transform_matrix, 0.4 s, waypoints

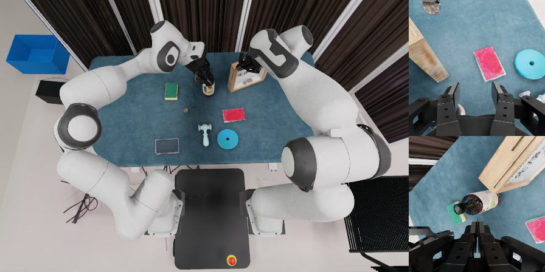R 588 -117 301, 22 54 -82, -39 -72 -58, 2. L 563 21 255, -14 -58 -80, -97 22 1, 40. Camera -6 39 1136, 30 1 -95, 0 -100 -1
right matrix: 0.895 -0.390 0.218 0.588 -0.444 -0.718 0.536 -0.117 -0.052 -0.576 -0.816 0.301; gripper: 0.002
left matrix: -0.175 -0.975 -0.140 0.563 -0.785 0.224 -0.578 0.021 0.594 0.008 -0.804 0.255; gripper: 0.040

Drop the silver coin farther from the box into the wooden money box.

right matrix: 0.638 -0.757 0.139 0.640 -0.765 -0.605 0.218 -0.164 -0.081 -0.246 -0.966 0.297; gripper: 0.000
left matrix: -0.202 -0.978 -0.043 0.533 -0.959 0.207 -0.193 0.126 0.198 0.002 -0.980 0.157
